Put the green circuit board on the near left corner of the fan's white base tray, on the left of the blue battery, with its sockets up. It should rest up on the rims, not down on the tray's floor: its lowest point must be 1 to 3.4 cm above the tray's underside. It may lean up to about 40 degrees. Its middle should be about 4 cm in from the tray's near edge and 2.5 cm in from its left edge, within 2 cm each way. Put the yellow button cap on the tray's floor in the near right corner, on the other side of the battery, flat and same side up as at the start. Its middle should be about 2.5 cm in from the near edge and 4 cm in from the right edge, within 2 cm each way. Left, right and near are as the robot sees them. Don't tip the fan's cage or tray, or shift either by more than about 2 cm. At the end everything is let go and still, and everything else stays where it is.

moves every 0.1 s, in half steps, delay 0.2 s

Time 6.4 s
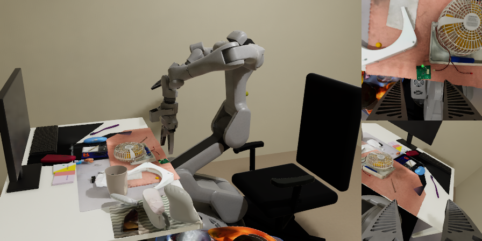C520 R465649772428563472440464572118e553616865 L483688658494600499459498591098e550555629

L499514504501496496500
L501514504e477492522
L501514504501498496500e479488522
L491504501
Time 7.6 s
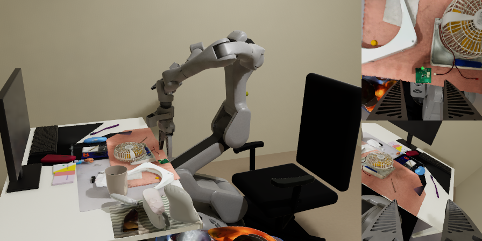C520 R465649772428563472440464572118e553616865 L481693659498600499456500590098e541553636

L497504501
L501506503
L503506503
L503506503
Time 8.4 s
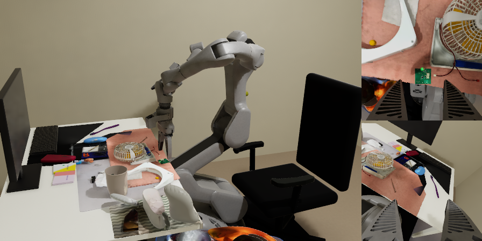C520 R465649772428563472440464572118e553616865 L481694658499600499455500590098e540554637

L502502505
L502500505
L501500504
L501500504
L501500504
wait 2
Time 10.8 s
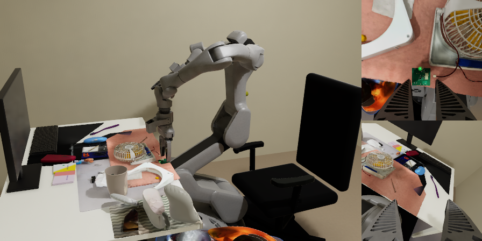C520 R465649772428563472440464572118e553616865 L482700660501600501455499590058e537558638

L501508492
L499508491
L496506492
L496506492
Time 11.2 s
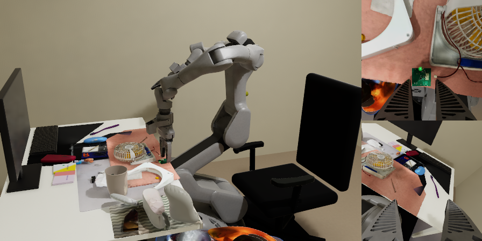C520 R465649772428563472440464572118e553616865 L482702660501600501455500590058e537559637

L494506494
L494506494
L496506494
L496502494497500501481
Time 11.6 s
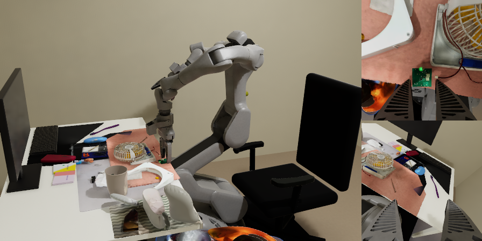C520 R465649772428563472440464572118e553616865 L482703660501600501455500589058e537560638

L496502494497500501480
L496502494499500502490
L498502495
L498502495
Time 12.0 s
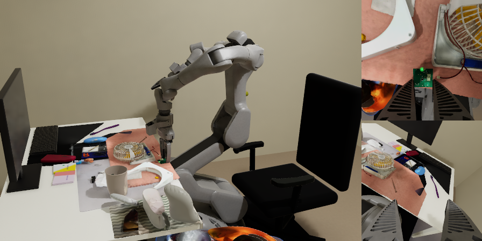C520 R465649772428563472440464572118e553616865 L482703660501600501455500589044e537560638

L499502496
L499502496497500501506
L499502496
L499502496
L500502494
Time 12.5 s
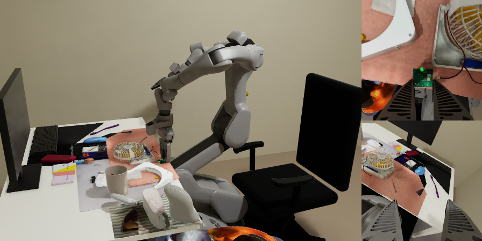C520 R465649772428563472440464572118e553616865 L481703660501600500455500589044e537560637

L500502494
L499502496
L499502496
L500502494
L501486492
L503472491
L504464489500516500500
L506464489500528500500
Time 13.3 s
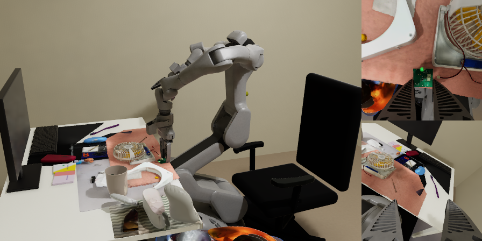C520 R465649772428563472440464572118e553616865 L482702660500600500455500589044e538559637

L501470485497536501500
L498474489499538502500
L495478490500540500500
L493480489498540499500
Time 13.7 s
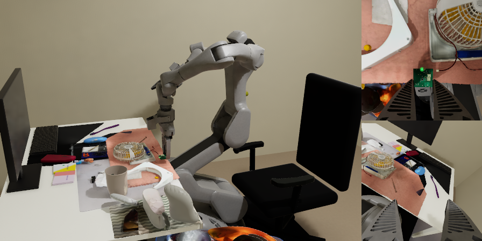C520 R465649772428563472440464572118e553616865 L483696658500600500474500597044e539556637

L493486489498538499500
L493490491500538500500e497510497
L493494491500540500500e497514497
L497500490499538497500
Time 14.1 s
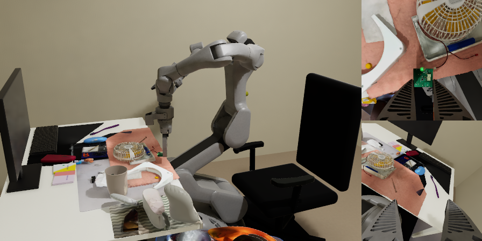C520 R465649772428563472440464572118e553616865 L481692657500600500502500600044e538555638

L495500492499538497500
L491500495499538497500
L493504495499538497500
L491504495500540500500
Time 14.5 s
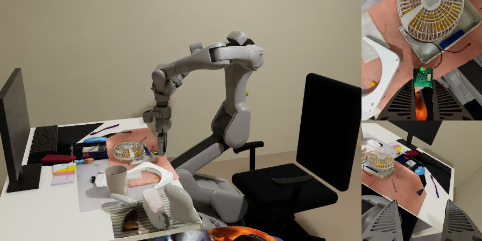C520 R465649772428563472440464572118e553616865 L478691655500600500530500595044e537557638

L492502497501540498500e491478520
L487500500500538500500e488470528
L468488499499540504500
L472490501501540503500
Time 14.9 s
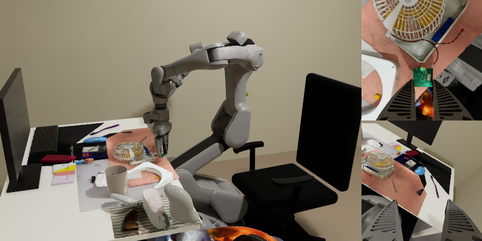C520 R465649772428563472440464572118e553616865 L477693653502600500555499583044e536557640

L477494500499540502500
L475496499499540502500
L475496499499540502500
L473496499499540502500
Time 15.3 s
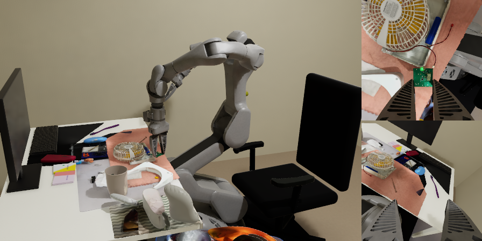C520 R465649772428563472440464572118e553616865 L473692653501600500576499565044e534553644

L472496501501538503500
L474496501501536503500
L481496499499526502500
L482498502499516502500
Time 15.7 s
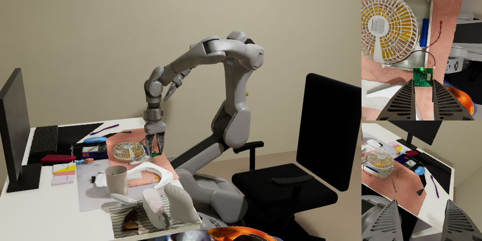C520 R465649772428563472440464572118e553616865 L468692653501600500591499542044e532552647

L484502503499510502500
L486506503497510501500
L489506502498510499500
L490506503500508500500e496512501
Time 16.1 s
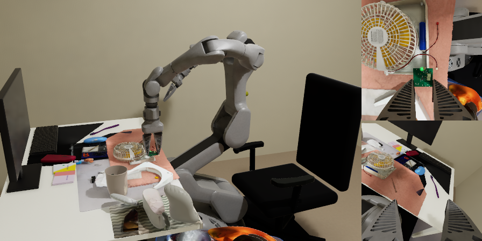C520 R465649772428563472440464572118e553616865 L465692654500600500595500532044e531553648

L491506501500506500500e497510497
L492506504500506500500
L493502502
L494502504
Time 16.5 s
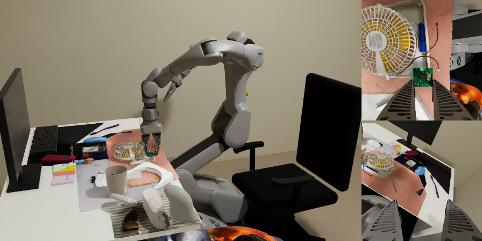C520 R465649772428563472440464572118e553616865 L464693655500600500596500527044e530555649

L493504502
L493504502
L495504502
L495504502
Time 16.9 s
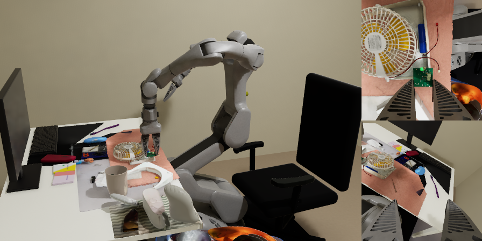C520 R465649772428563472440464572118e553616865 L463694655501600500597499526044e529555649

L493504502
L493502502
L493502502
L493502502
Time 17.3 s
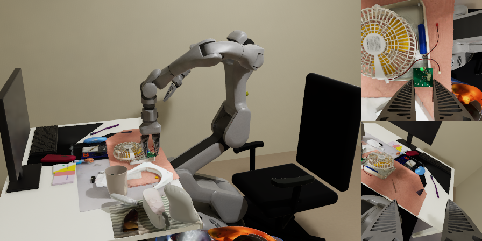C520 R465649772428563472440464572118e553616865 L463695656501600500597499526044e529556650

L493504502
L495504502
L495504502
L495502502
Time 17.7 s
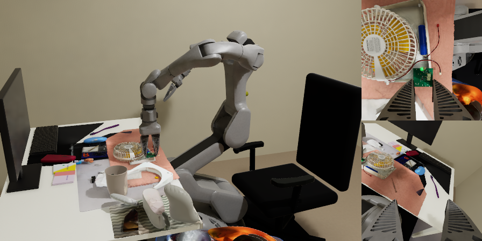C520 R465649772428563472440464572118e553616865 L463695657501600500597499526044e528557650

L493502502
L493502502
hold
hold
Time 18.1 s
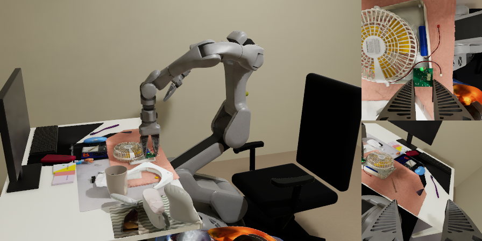C520 R465649772428563472440464572118e553616865 L462696657501600500597500525044e528557651

hold
hold
L498500499499500502514
L500500500500500500507
L502498501
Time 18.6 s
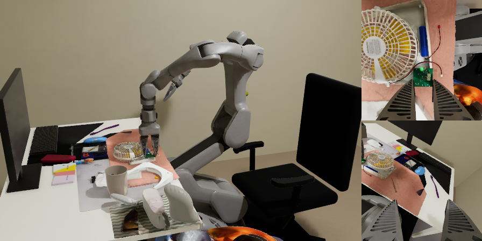C520 R465649772428563472440464572118e553616865 L462696657500600500597500525046e528557651

L500498500
hold
hold
hold
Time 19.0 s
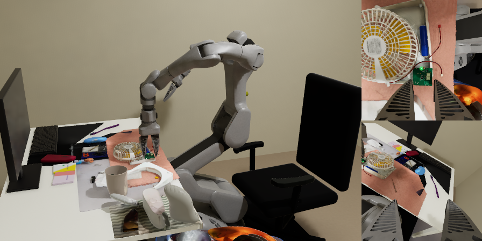C520 R465649772428563472440464572118e553616865 L462696657500600500597500526051e528557651

L500492500
L500484500
L502470484499506502500
L505462470499510502500
L505474462500516500500
L504488465500522500500
L506496466500522500500
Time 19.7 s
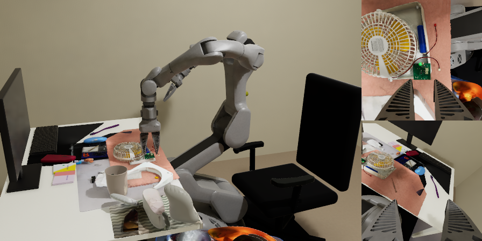C520 R465649772428563472440464572118e553616865 L463691654500600500598500520051e530554649

L505496474499516502500
L503498474499518502500
L505498470500526500500
L506498472500524500500
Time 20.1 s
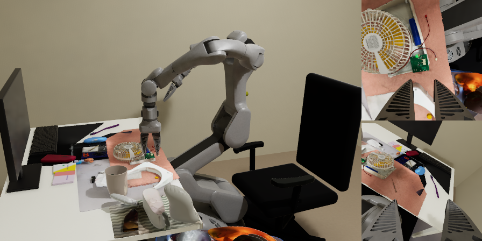C520 R465649772428563472440464572118e553616865 L464690649500600500600500506051e533553646

L506498472500524500500
L505498468498528499500
L506500472498522499500
L507500475500524500500
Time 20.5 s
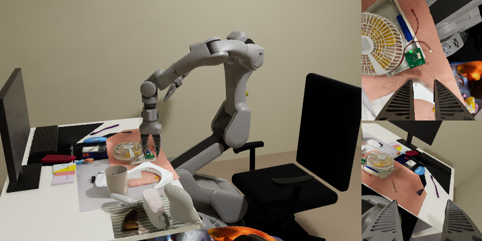C520 R465649772428563472440464572118e553616865 L464690644500600500599500487051e534554644

L509500469500532500500
L509502476500522500500
L508504477500522500500
L506504470498530499500
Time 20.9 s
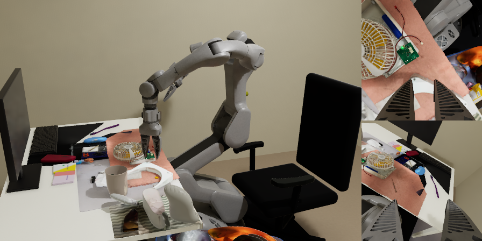C520 R465649772428563472440464572118e553616865 L465689640499600500595501468051e535555642

L506504477501522498500
L508504477501522498500
L508504471498530499500
L508502479500522500500
